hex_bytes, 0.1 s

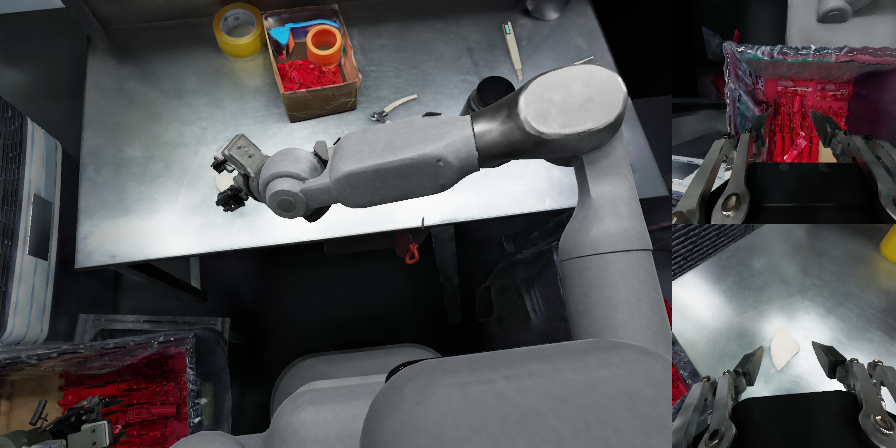R -208 813 342, -50 80 34, 55 -1 83, 72. L -422 937 -105, 26 95 16, 16 12 -98, 56. Camera 849, 0 95 30, 100 0 0

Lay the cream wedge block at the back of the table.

7E47FB8408067FC8082DE8008008008008008005D9
